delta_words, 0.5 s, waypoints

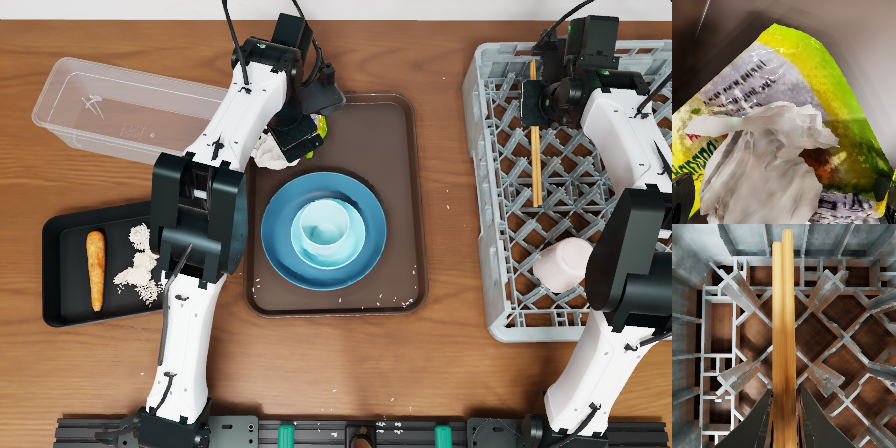R 323 803 487, -1 88 47, 100 0 1, 11. L -83 861 472, 3 99 15, 51 11 -85, 83. Camera 907, 0 94 33, 100 1 0

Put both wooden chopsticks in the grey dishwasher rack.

R left 1 down 28 near 9 tipnear 3 open 11 L right 1 down 3 away 5 tipaway 0 close 42
